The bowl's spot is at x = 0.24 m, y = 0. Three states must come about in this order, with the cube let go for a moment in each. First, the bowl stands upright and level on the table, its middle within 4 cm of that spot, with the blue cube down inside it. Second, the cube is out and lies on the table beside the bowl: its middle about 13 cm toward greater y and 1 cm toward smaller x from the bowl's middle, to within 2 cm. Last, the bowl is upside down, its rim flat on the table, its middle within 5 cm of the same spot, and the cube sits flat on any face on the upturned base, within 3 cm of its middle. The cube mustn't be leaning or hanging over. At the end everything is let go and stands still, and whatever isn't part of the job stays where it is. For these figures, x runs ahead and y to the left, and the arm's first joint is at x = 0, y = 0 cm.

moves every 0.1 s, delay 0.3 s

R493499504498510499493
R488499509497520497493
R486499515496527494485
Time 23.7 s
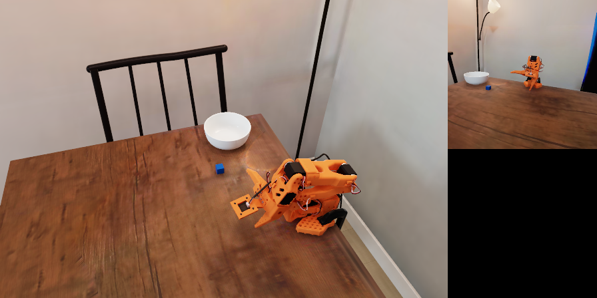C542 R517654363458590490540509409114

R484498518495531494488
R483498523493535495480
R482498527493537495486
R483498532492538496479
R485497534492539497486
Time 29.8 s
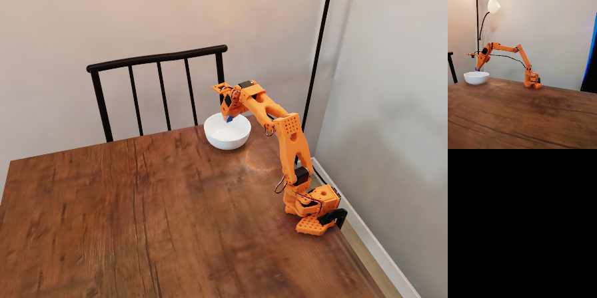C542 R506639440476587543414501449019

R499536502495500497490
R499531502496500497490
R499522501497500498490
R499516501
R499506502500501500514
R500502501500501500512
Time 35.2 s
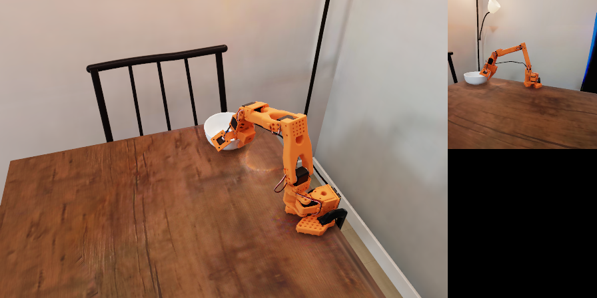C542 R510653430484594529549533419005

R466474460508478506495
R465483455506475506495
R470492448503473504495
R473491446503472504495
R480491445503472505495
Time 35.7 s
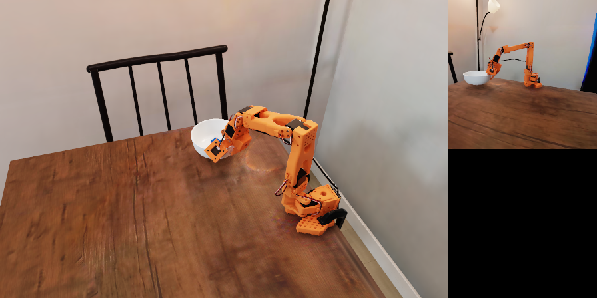C542 R502648413477594525567533433005

R486492443502471505495
R494492441502471505495
R499492441501470506495
R507494443500469506495
R514496444500469505495
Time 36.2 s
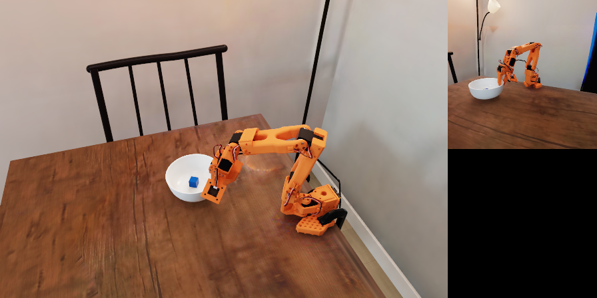C542 R495649383471595510592531475005

R513503459499476505495
R510509473499483505495
R504510486499491505495
R502509490499495504495
R501505496499498502521
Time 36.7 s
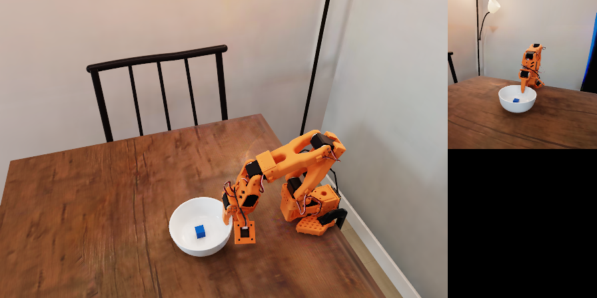C542 R501652358469595494592532522005

R501502498500499500521
R502501499500499499517
R500499499500500501505
R499498499
R499499499
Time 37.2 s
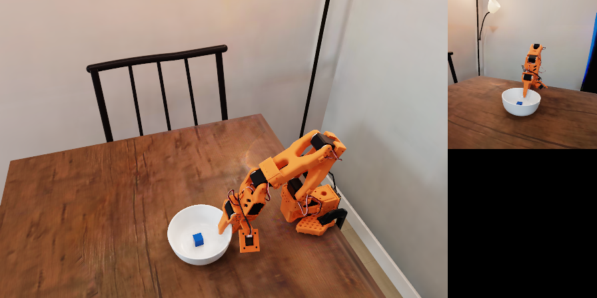C542 R501654355464593491589537527023

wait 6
R505487501
R509475502
R502470500500500498500
R494470499501501495500
R486479497502501492510
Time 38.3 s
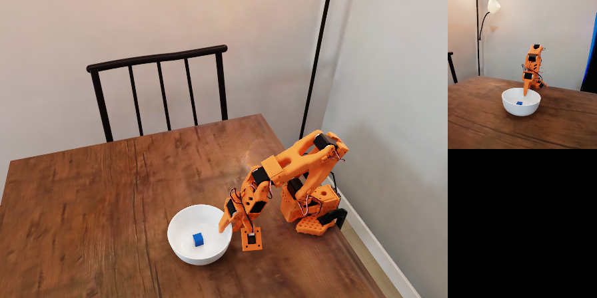C542 R503652356465593491589536528026

R483489496503501490510
R489496498502501493507
R496499500
hold
hold
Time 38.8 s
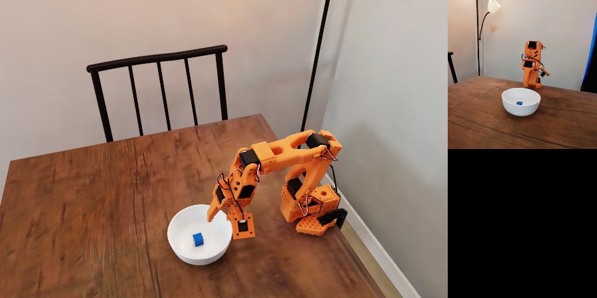C542 R499641354474596493592527528034

hold
hold
R495503501496518499500
R489506500491537499500
R487508499490542499500
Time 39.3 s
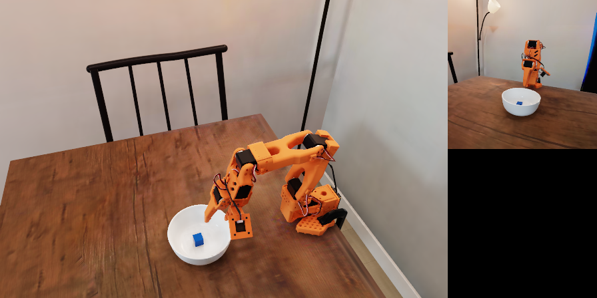C542 R498641354475597494592525528035

R487508499489541499500
R488509499489542499500
R488509498489542499500
R488511497489541498500
R489513497489541498500
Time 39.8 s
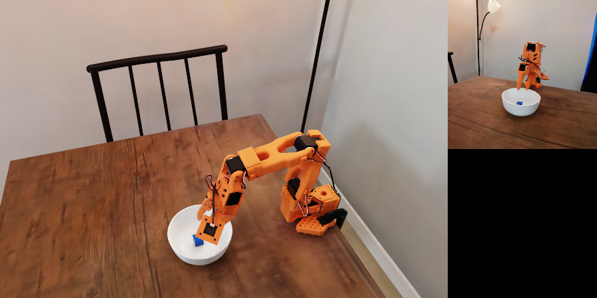C542 R494644354476597494589520460035

R490518497491532499500
R491523497494523500500
R495522499497512499500
R498517500
R499509502500501500490
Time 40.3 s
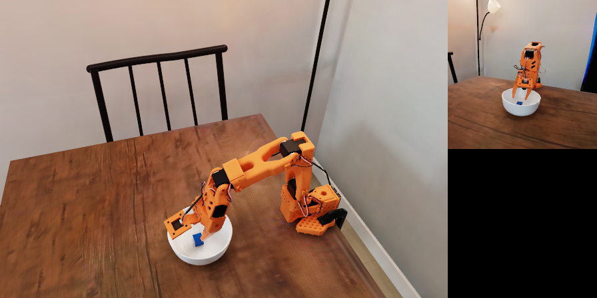C542 R488650353474596494545507411035

R500504505500502500490
R499501503500502500467
R500501502500501499473
R500501502500501500482
R500500502500501500483
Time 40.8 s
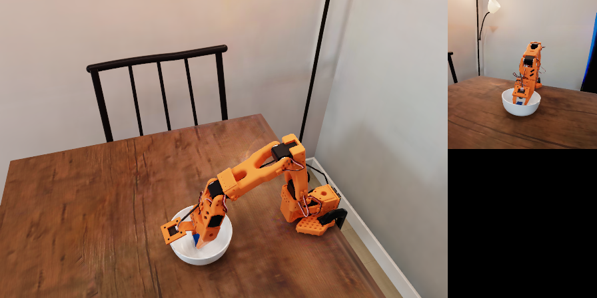C542 R486657352473596494535504407023

R500501502500501500483
R499501502
hold
hold
hold
R501485499
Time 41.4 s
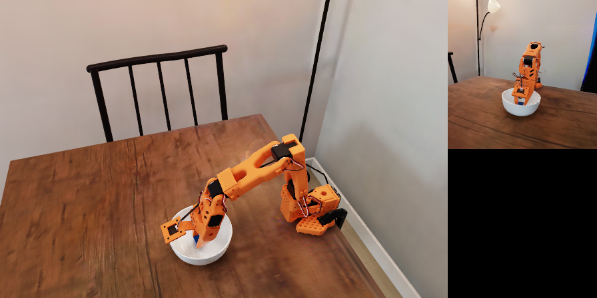C542 R486657353473596494535504406018

R501469498500499500490
R501456485499494502490
R502451474499489503490
R509470456499482502490
R515489446499477502490
R525503444500475499490
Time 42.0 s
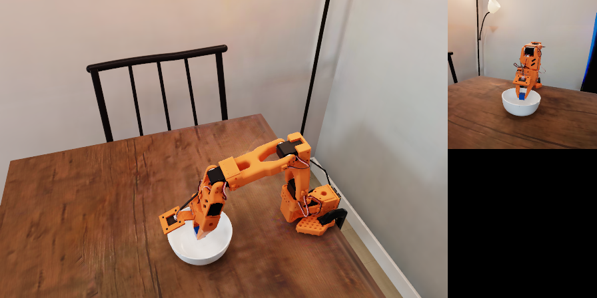C542 R487648352475597494535503406018

R529507448500477500490
R523523463500483500490
R515537478500489501490
R511538492502495499490
R507530497501497499490
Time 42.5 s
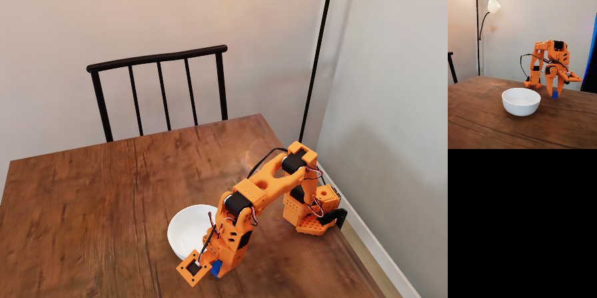C542 R497643325479596483569502427018

R502520499
R503516499
R503507498500498500517
R503502499500499500517
R503501499500499500514
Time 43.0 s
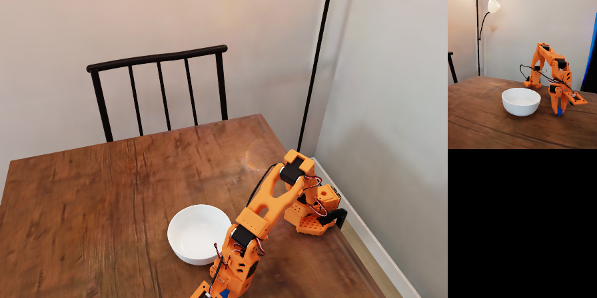C542 R499658322479596482573502431018

R502500499
R502500498
R502499498
R501499498
hold
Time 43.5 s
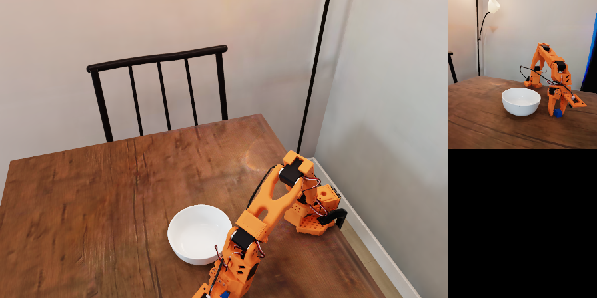C542 R499659322480596482573502431033

hold
hold
hold
hold
R499484500501499499500
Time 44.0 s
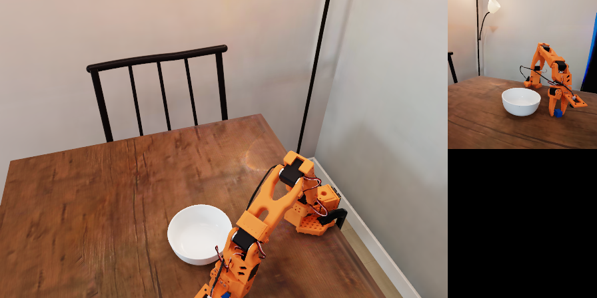C542 R500659322480596482573502432033

R499469501503498498500
R489457507503499499500
R481453515503501499500
R471468531503506500500
R466485543503509500500
R468498553505511498500
R472501554504510499500
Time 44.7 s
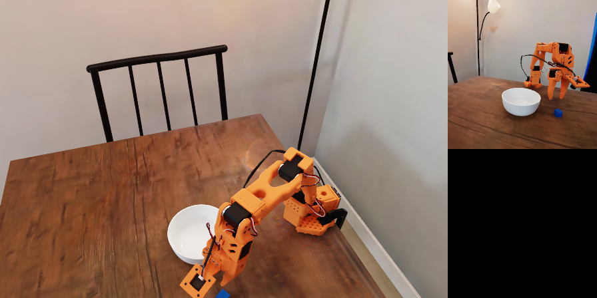C542 R497644325484598487574504433033

R479503556504510498500
R483502557503510498500
R490501547502508498500
R495501538502507498500
R498501520501503499500
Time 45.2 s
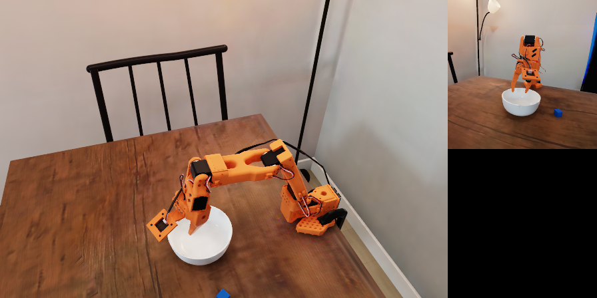C542 R481641352482598497561508421033

R499501508
R500501502
R501501502
hold
hold
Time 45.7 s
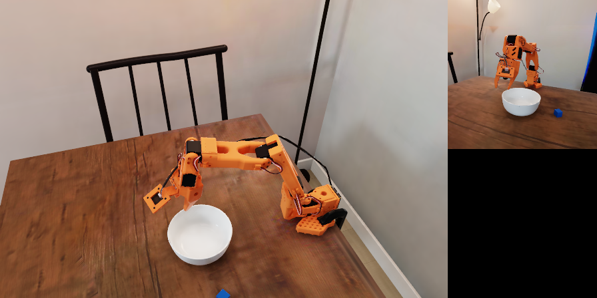C542 R479641365483599500555509417033

R499517501501499494500
R499534501501497489500
R500536502501497489500
R499527502501498492500
R499513501500499496466
R500504501500500499466
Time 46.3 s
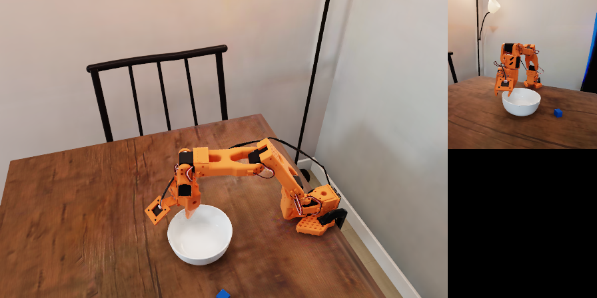C542 R480648365493600501558505419033

R499500501500500501478
R500500500500500500492
R500499500500500500492
R500500500500500500492
hold
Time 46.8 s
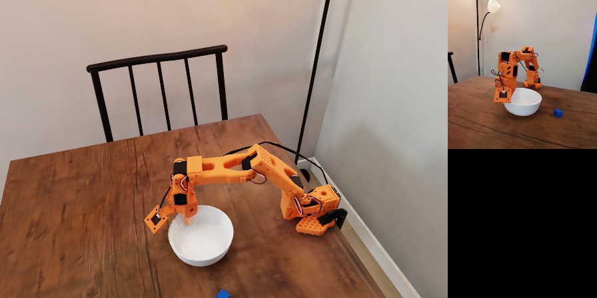C542 R479655365499600501560502420008

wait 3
R498487498500494507492
R497474495500488514492
R495466492500482521493
R493463490501479525493
R494465489502479527494
R494468490503480528494
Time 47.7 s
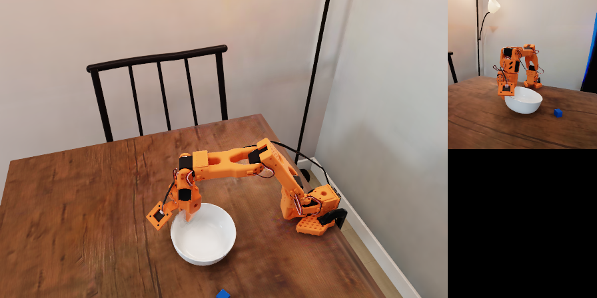C542 R479650365489599501568508427007

R495471489504481528495
R495473489505481528495
R496474489507482529495
R497475489507483530495
R497477488508484530495
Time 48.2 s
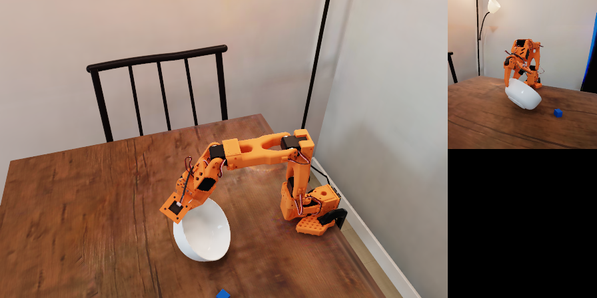C542 R476636360448585494578545457005

R497479488509485531495
R498481488508487532495
R499483489507489531495
R500487489506492529495
R500491490504494526495
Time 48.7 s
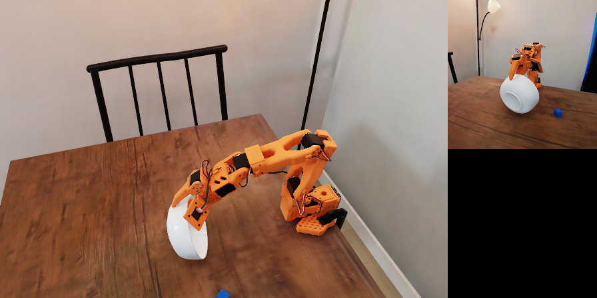C542 R474629355416552485554583488005

R500494491502495523495
R500497492501496521495
R501501492499497519495
R501504492498497518495
R501506492497497517495
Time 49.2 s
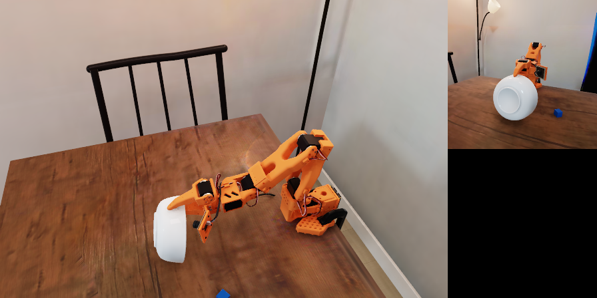C542 R474625350403511477511599501005

R500508492496497517495
R500506495497498510495
R500503497
R500501498
R500501498
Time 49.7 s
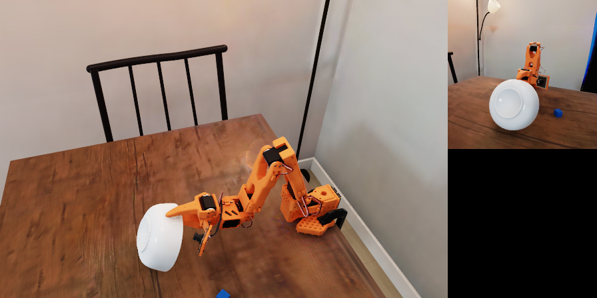C542 R474626347406478473478597496005

R500502498
R500501498
hold
hold
R503505500501500496514
R506509500502499493505
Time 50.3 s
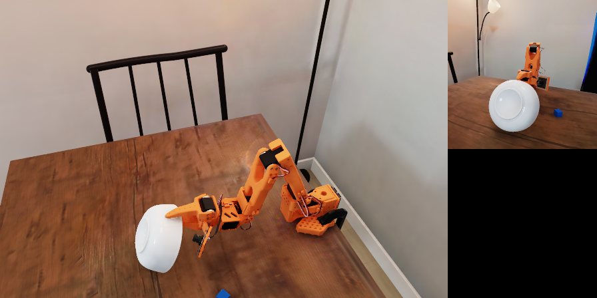C542 R474626347407476473477597495005

R509511503503500489522
R511512505504501486517
R514517505505501482535
R515519506506501480526
R515520506507501479538
R514523506506501478526
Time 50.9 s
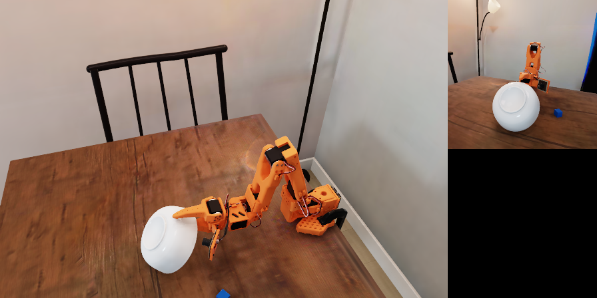C542 R478633348404498471497600501031

R512523506506501480536
R511524505506501482524
R510520504505501483525
R510518505505501483514
R510509504504501487508
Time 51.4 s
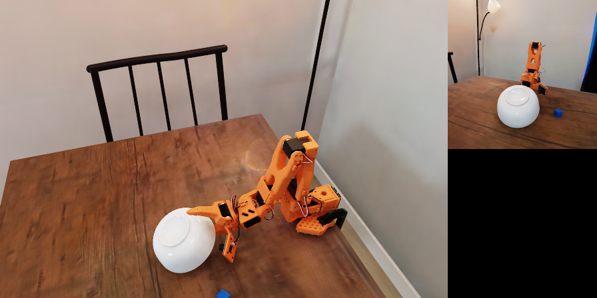C542 R485646350411537474535593513079

R511503505504501488500
R511499506496508489500
R510498507489515488500
R508498510479527488500
R504497511473536489500
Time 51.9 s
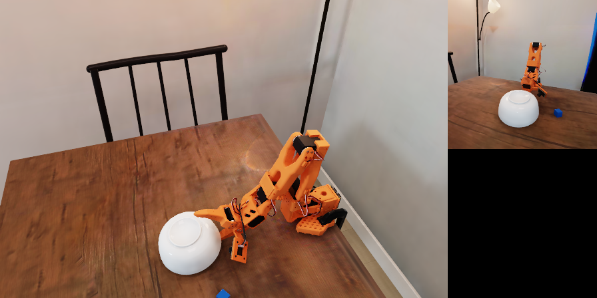C542 R492656352430568480566573519104

R505499511472539488500
R506501512472542488500
R507501511472543489500
R509501511472544489500
R511500509476541490486
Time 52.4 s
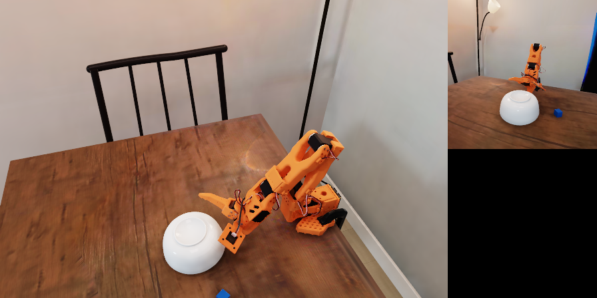C542 R498657356440579485574547452104

R514501509479537490486
R508500506489521495489
R501499503497506500500
R500500502
R500500502
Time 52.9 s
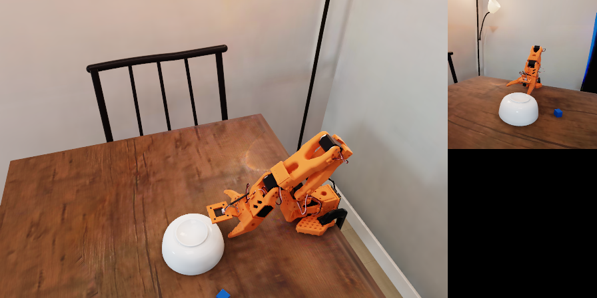C542 R503658360447584488528504404093

R500500503
R499499502
hold
hold
hold
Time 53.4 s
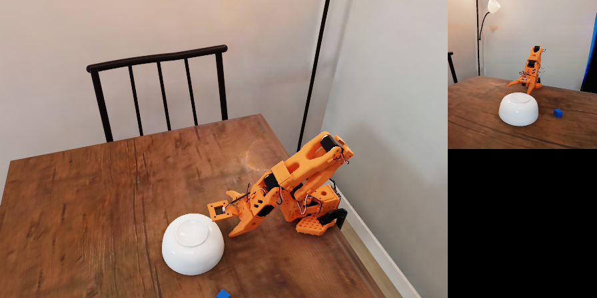C542 R504658360448584489524502403090

R502494489501493495483
R505489478503485490483
R505483468504478490469
R508484466506477489478
R506486460507476489473
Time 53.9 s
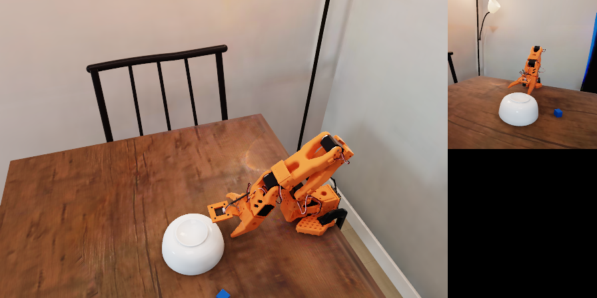C542 R505657359453587488528502404080

R502489457507476490484
R497494457507480492489
R494498458506484494500
R495500463505486496500
R497500468504488497500
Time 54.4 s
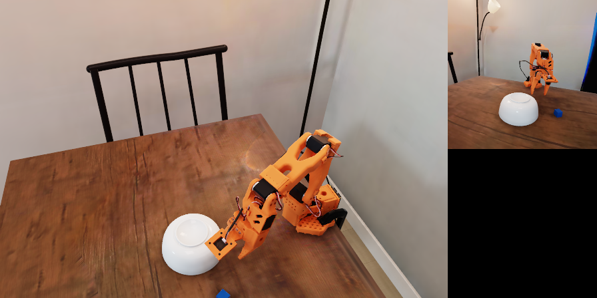C542 R506650341473595482560502420043

R499501482503493498500
R501502493501497499500
R502502499
R501501498
R502502498
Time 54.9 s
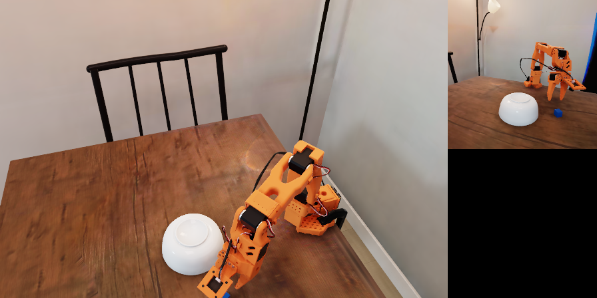C542 R504648325483597485574502433040

R502502499
hold
hold
hold
R495509494
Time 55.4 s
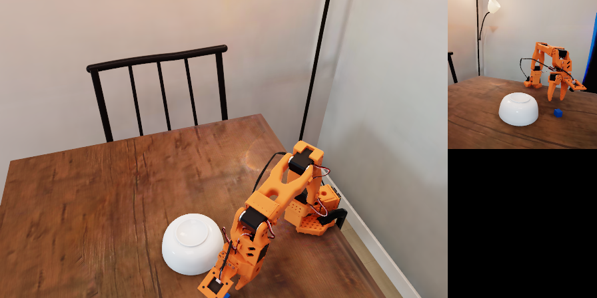C542 R504649325483597485575502433040

R490518489
R491521491
R493520493
R495516496
R497512498
R496506501499501501486
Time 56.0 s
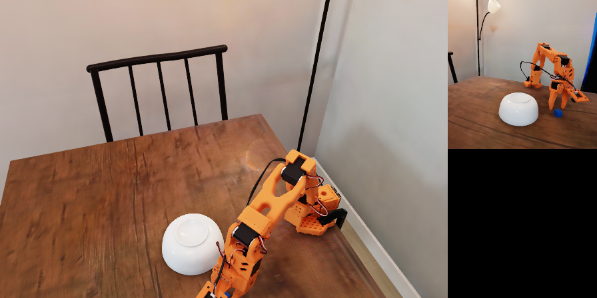C542 R502656322485598487575503434040

R494502504500503500486
R496500503500502500465
R497500502500502500472
R498500502499501501483
R498501502500501500483
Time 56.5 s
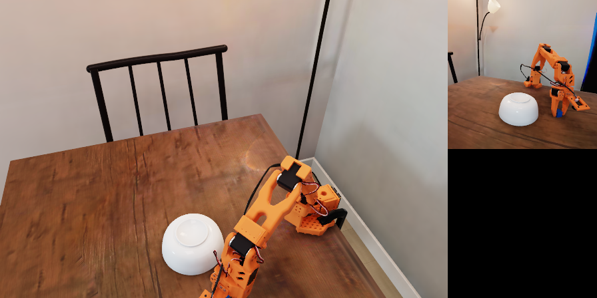C542 R500660321484598486575503434023

R498500501500501500483
R498500502
hold
hold
hold
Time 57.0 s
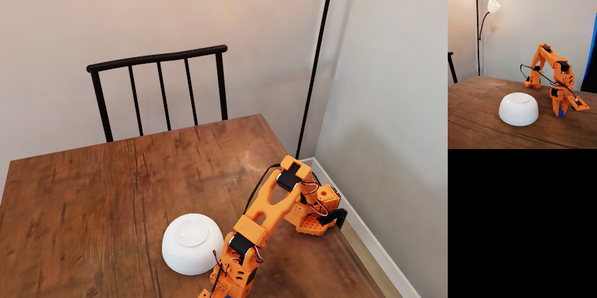C542 R500660321484598486575503434018

hold
hold
R499484501
R498468503500502500490
R490453508498507501490
R484446514497511502490
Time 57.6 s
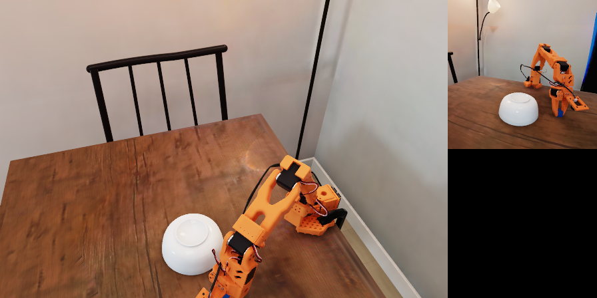C542 R500660322485598487574503433018

R476463530497519502490
R470481542497524503490
R474493549499526501490
R479495547499524501490
R486496538499519501490
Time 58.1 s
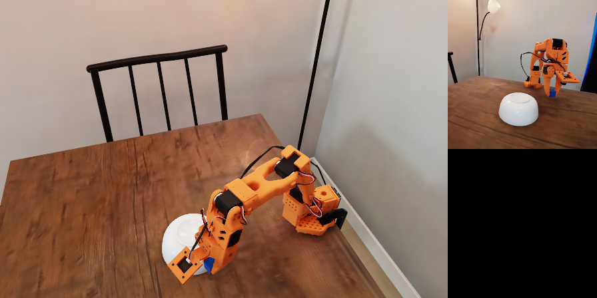C542 R494642329482598488564502423018

R492497529499515501490
R497497513499507501490
R499497503
R500498499
R500498499
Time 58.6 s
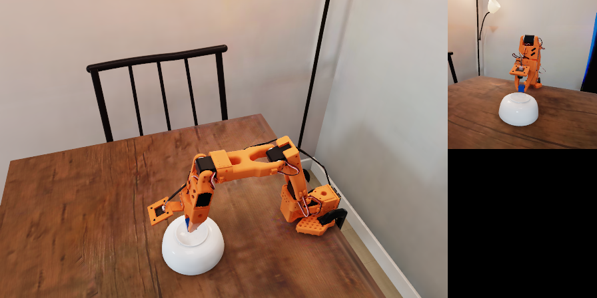C542 R483640352479598495530502405018

R500497499
R500497499
hold
hold
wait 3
R500508500
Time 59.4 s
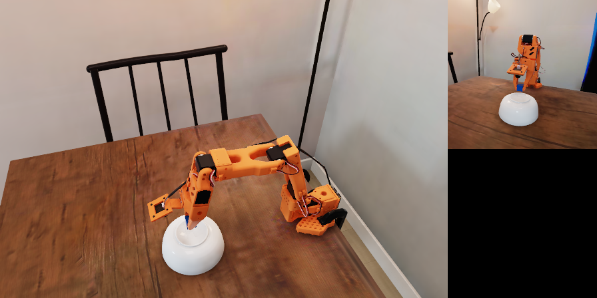C542 R483640353479598495528502404018

R500516500
R500516500
R500512500
R500507500500500500519
R500504500500500500519
R500502500500500500516
hold
